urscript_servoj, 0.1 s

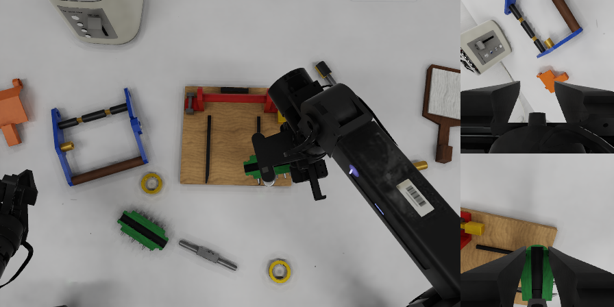R joints 31 110 98 -77 1 -72, 316 -120 95, 1 0 -100, -98 -22 -1, 28. L joints 9 39 41 -42 1 -59, 243 333 170, 76 11 -64, -62 42 -66, 46. Camera 160 5 759, 24 0 -97, 2 -100 0
servoj([0.5388, 1.9197, 1.7094, -1.3483, 0.0135, -1.2484]) # right
rq_move(175) # right
servoj([0.1588, 0.6858, 0.7211, -0.7316, 0.0240, -1.0358]) # left
rq_move(123) # left

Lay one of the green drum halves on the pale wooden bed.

servoj([0.5989, 2.0447, 1.8691, -1.3948, 0.0161, -1.0734]) # right
rq_move(255) # right
